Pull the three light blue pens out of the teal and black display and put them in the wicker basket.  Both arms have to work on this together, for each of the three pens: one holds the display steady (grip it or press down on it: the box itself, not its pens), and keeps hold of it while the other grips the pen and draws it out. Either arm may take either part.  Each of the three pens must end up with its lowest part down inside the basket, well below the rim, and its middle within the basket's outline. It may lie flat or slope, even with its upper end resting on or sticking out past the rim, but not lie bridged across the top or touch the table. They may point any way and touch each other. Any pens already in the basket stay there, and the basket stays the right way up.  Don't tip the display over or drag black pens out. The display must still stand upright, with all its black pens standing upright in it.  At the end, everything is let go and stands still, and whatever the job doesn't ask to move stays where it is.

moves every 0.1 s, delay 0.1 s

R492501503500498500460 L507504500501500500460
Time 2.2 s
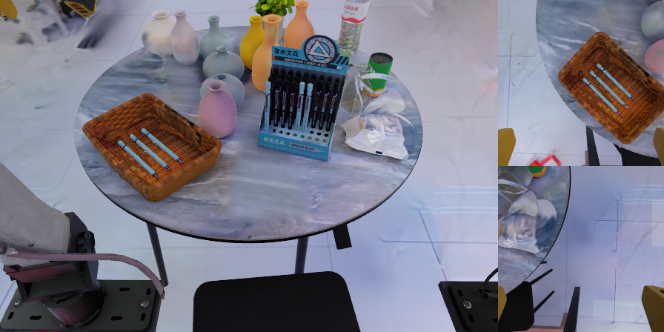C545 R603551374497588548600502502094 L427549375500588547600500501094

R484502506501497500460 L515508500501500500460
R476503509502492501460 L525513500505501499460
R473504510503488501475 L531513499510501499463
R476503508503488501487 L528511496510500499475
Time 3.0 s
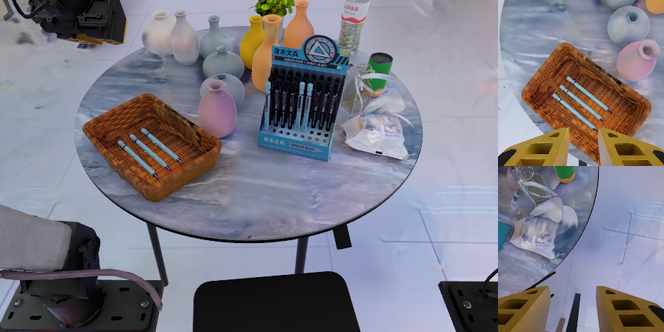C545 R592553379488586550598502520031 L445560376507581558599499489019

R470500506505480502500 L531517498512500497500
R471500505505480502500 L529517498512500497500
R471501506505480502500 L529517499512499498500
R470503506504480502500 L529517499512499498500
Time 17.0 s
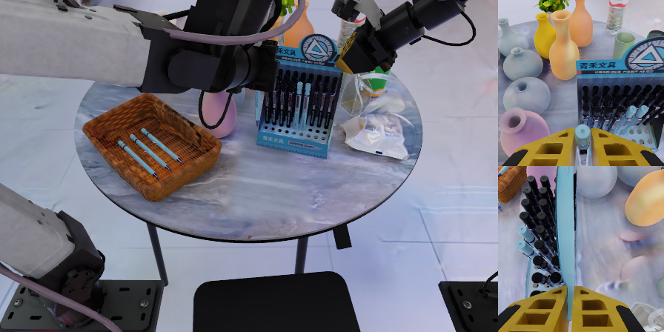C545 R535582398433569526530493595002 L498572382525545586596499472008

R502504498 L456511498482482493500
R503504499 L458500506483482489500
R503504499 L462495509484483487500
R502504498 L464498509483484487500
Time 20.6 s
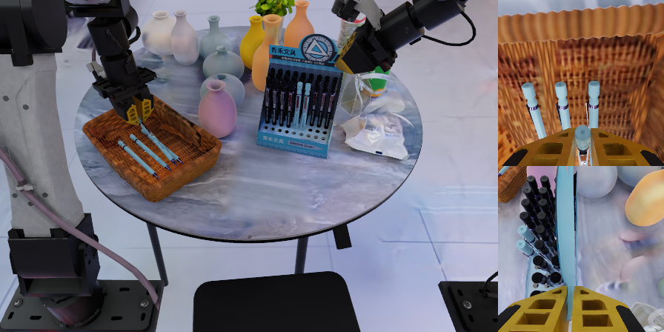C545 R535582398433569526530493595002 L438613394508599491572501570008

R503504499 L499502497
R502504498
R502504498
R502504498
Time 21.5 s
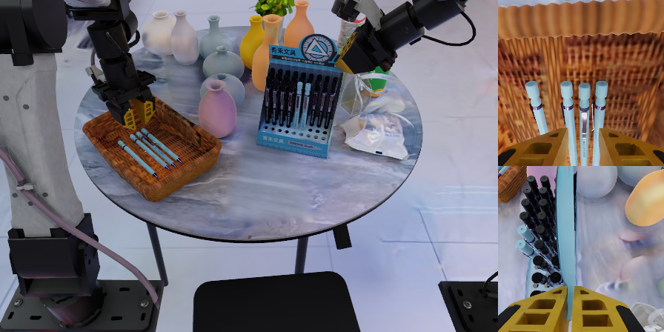C545 R535582398433569526530493595002 L437613392508599487571503571019

R503504499 L502460506509505500500
R502504498 L505447510517509501500
R502504498 L511442507523514501500
R502504498 L516442504526517502500
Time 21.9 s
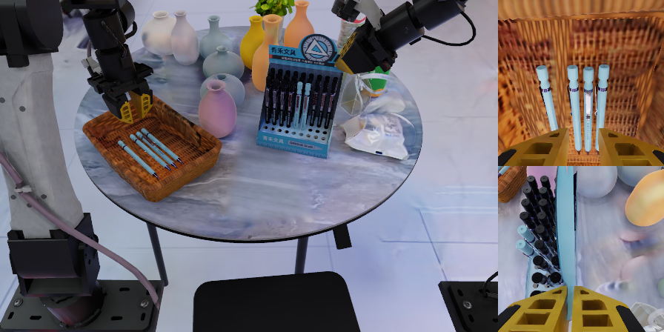C545 R535582398433569526530493595002 L438606392508599491572500569019

R502504498 L524454498524520503500
R502504498 L529466494522520504500
R502504499 L532475492521520505500
R503504499 L533479490522519505500
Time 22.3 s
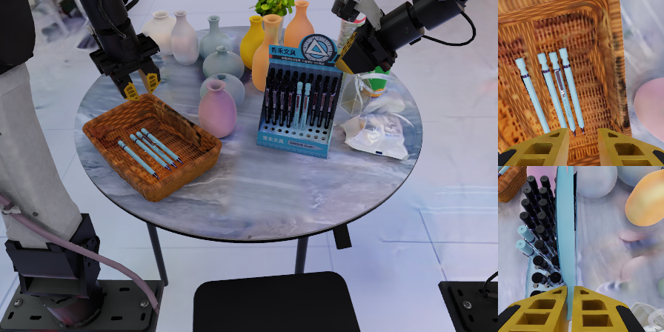C545 R535582398433569526530493595002 L447593392509598517584483552019

R502504499 L533483490522518506500
R502504498 L532486489522518506500
R502504498 L531488489522517506500
R502504499 L530489489522516507500
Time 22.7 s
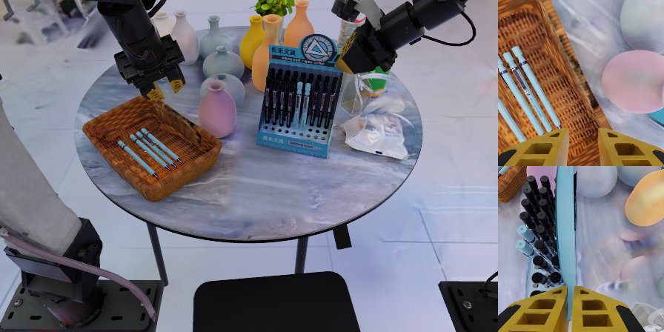C545 R535582398433569526530493595002 L459592389512593535591476533019

R502504498 L530489489522516507500
R502504498 L530490490522516507500
R502504499 L529490491523515507500
R503504499 L530490491523515507500
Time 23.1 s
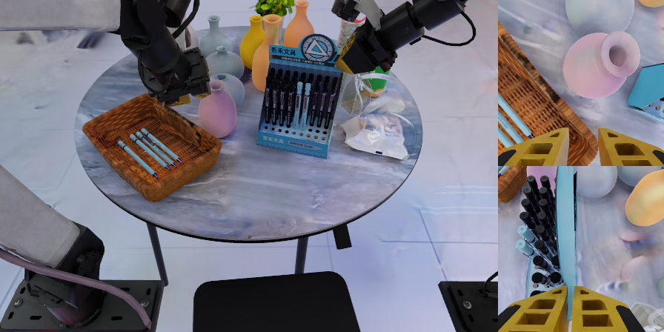C545 R535582398433569526530493595002 L471591386518583552596473510019

R503504499 L529490490523515507500
R502504498 L529489490523514507500
R502504498 L528489491524514506500
R502504498 L529489491524514506500
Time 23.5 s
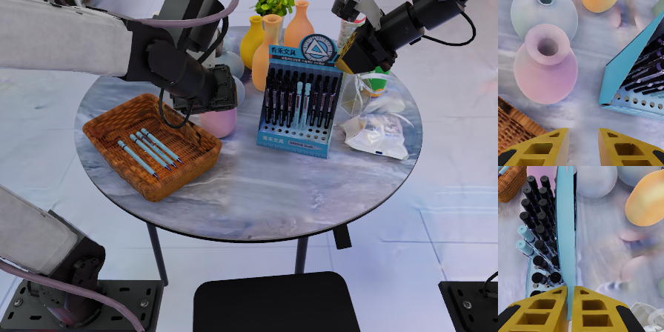C545 R535582398433569526530493595002 L484591383527570566596476487019

R502504498 L528490490523514507500
R502504498 L528490490523514507500
R503504499 L529491492524514507500
R503504499 L530494493524514508500
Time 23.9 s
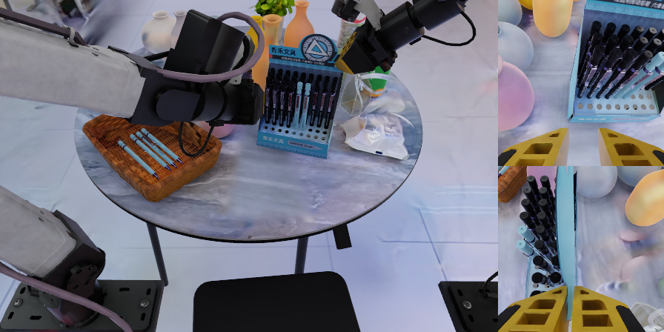C545 R535582398433569526530493595002 L496589381539553575592482465019

R502504498 L528501498519511510500
R502504498 L524503502514508510500
R502504498 L520501505511505508500
R502504498 L518496505510504505500
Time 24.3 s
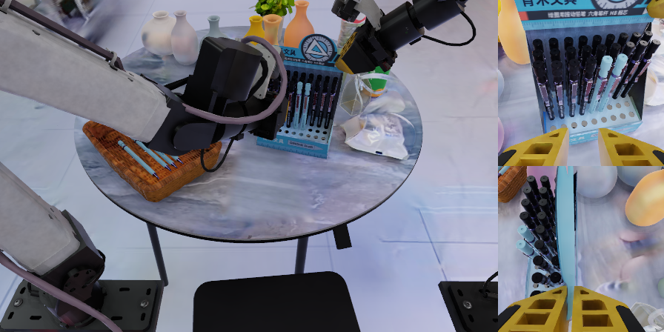C545 R535582398433569526530493595002 L507592380547542578587494451019

R502504498 L516491504509503503500
R502504499 L513488507508502501500
R503504499 L511485509507500500500
R503504499 L511484511506500500500
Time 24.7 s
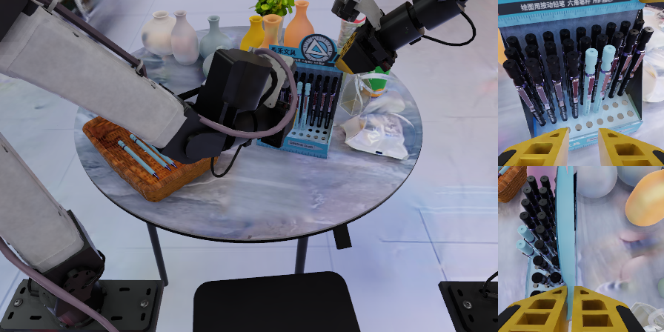C545 R535582398433569526530493595002 L509594381548541578585499448019

R502504498 L511482513506500499500
R502504498 L511481513506500498500
R502504498 L511482512506500498500
R502504498 L509481511505500498500
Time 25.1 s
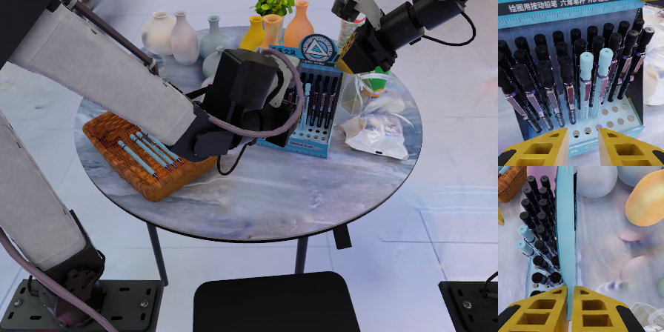C545 R535582398433569526530493595002 L511595383548541578585500448019

R502504498 L508481509505500498500
R502504499 L507480507505500498500
R503504499 L506482506505500499500
R503504499 L506483506505500499500
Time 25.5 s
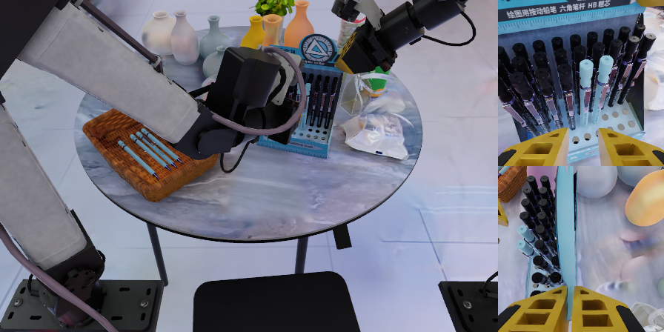C545 R535582398433569526530493595002 L512594384548540578585500448019

R502504498 L506483506505500499500
R502504498 L504486504504500499500
R502504498 L502491503
R502504498 L500495501
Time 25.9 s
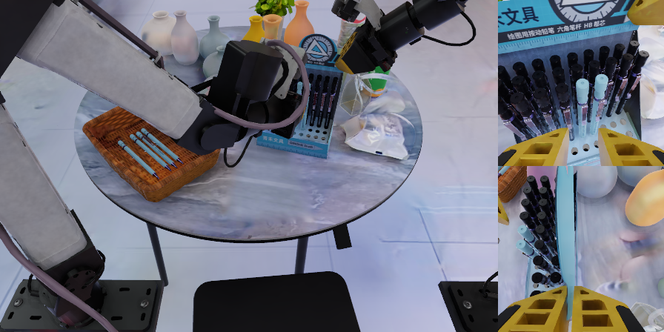C545 R535582398433569526530493595002 L514591385549538579585501447019

R502504499 L500495501
R503504499 L500497501
R503504499 L500497500
R502504498 L500497500
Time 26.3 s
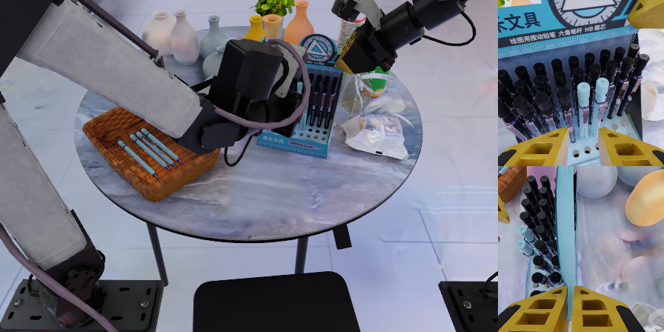C545 R535582398433569526530493595002 L513591385548537579585501448019

R502504498 L500498500
R502504498
R502504498 L500498500
R502504498
R502504499
R503504499
R503504499
R502504498 L504498504
R502504498 L507497508
R502504498 L507498509
R502504498 L505506509
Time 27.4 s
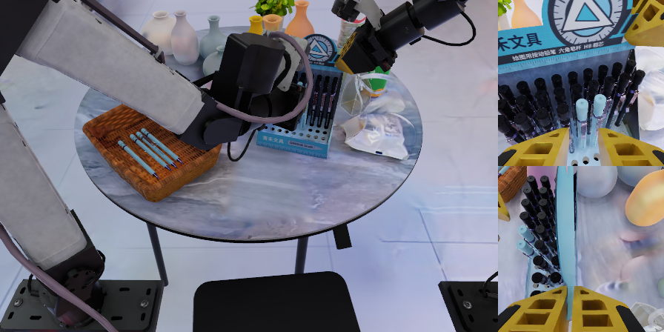C545 R535582398433569526530493595002 L515587387549534580585500448019

R502504499 L503513509497500503500
R503504499 L504514508497500503500
R503504499 L504513508497501503500
R502504498 L504514507497501503500
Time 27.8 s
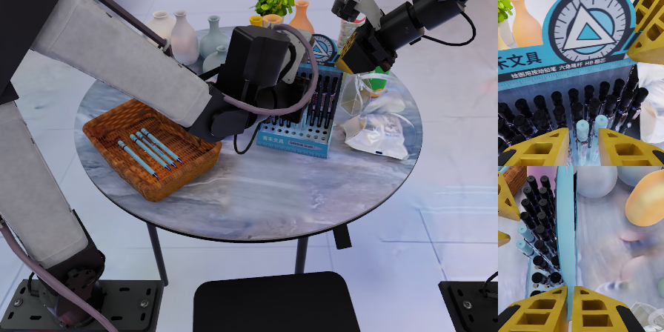C545 R535582398433569526530493595002 L517586389548533581586500449019

R502504498 L504514507497501503500
R502504498 L503514504497501503500
R502504498 L502514502497502503500
R502504498 L501514501497502503500
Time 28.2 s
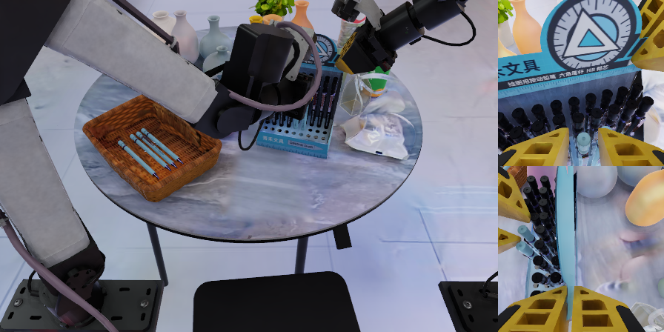C545 R535582398433569526530493595002 L517586391548533581586500449019

R502504499 L501514501497502503500
R503504499 L501514500497502503500
R503504499 L501513500497502503500
R502504498 L501511500497501502500
R502504498 L501507500
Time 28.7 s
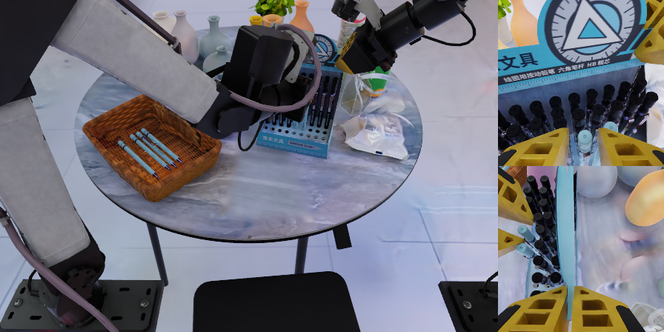C545 R535582398433569526530493595002 L517588392548535580586501449019

R502504498 L500503500
R502504498
R502504498
R502504499
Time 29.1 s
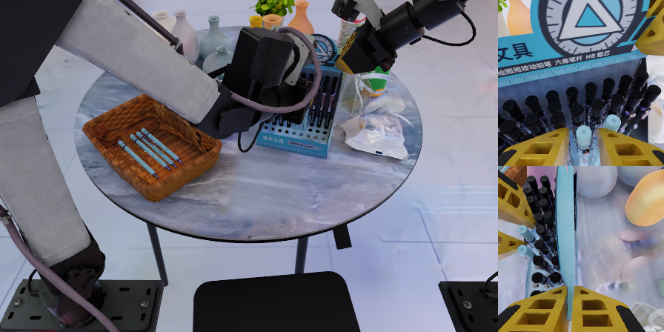C545 R535582398433569526530493595002 L518590392548537580585501448019

R503504499
R503504499 L499500500500500500495
R502504499 L498500501500500500495
R502504498 L498500501500500500493
R502504498 L499500500500500500494
R502504498 L500500499500500500495
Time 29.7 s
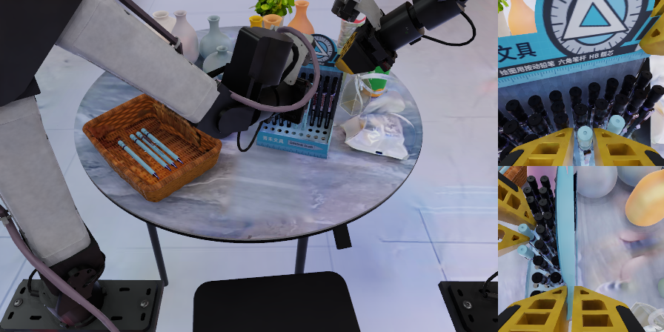C545 R535582398433569526530493595002 L517590392548537580586501448009

R502504498 L500500499500500500495
R502504499 L500500499500500500495
R503504499 L500500499500500500495
R503504499 L500500499500500500506
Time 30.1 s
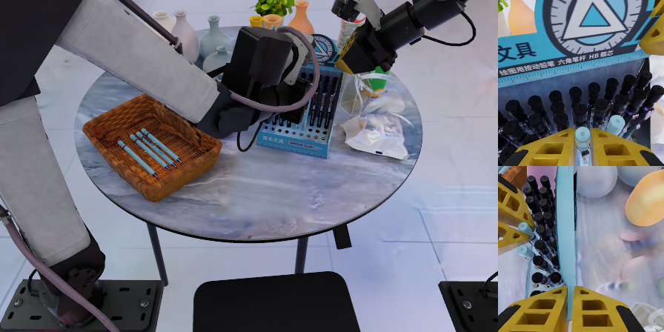C545 R535582398433569526530493595002 L517590392548537580586501448008

R502504498
R502504499 L500491499
R502503499 L500482499
R502504499 L500469499
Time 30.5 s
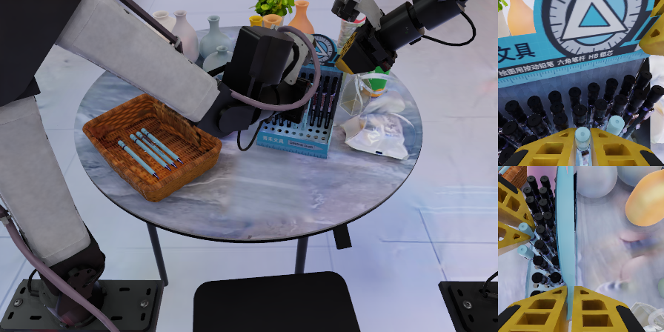C545 R534582398433569526530493595002 L517590392548538579585501448008

R502504499 L500457499
R502503501 L500455500503500497500
R503503501 L500459500504500496500
R503503501 L500470501504500497500
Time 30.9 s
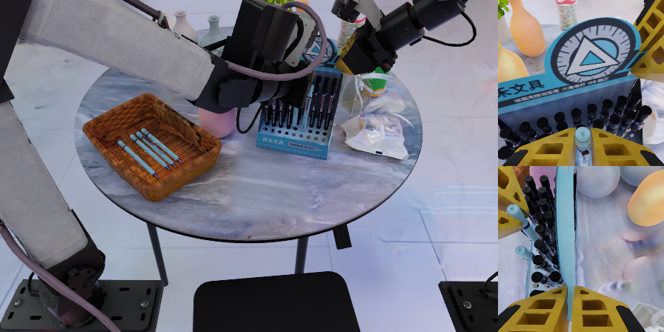C545 R534582398432569525529494595002 L517582392548540578585501448008

R502503501 L500478501503500498500
R502503501 L498479492502500498500
R502503501 L495477484503500498500
R502503501 L485473477500496496500
